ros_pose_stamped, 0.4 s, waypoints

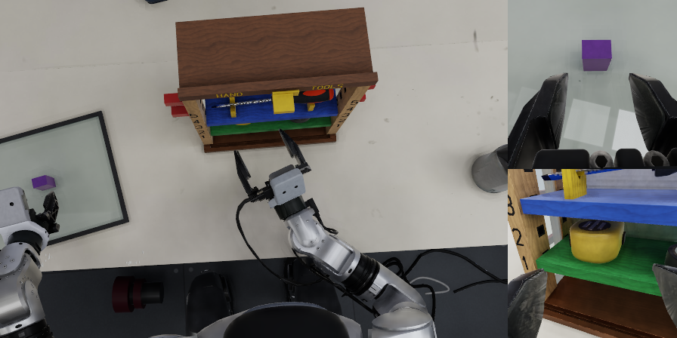R 304 2 98, 93 36 0, 36 -93 1, 79. L 247 396 59, 71 15 -68, 20 -98 -1, 45. Camera 138 26 831, 17 -1 -99, -8 -100 0
right_pose: {position: {x: 0.3039, y: 0.0019, z: 0.0983}, orientation: {x: -0.695, y: -0.133, z: -0.695, w: 0.124}}
right_gripper: {position: 0.0792}
left_pose: {position: {x: 0.2465, y: 0.3962, z: 0.0586}, orientation: {x: -0.913, y: -0.093, z: -0.395, w: 0.044}}
left_gripper: {position: 0.0450}

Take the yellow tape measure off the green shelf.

right_pose: {position: {x: 0.3668, y: 0.0268, z: 0.0986}, orientation: {x: -0.694, y: -0.130, z: -0.696, w: 0.128}}
right_gripper: {position: 0.0798}
left_pose: {position: {x: 0.2466, y: 0.3963, z: 0.0586}, orientation: {x: -0.913, y: -0.092, z: -0.394, w: 0.044}}
left_gripper: {position: 0.0462}
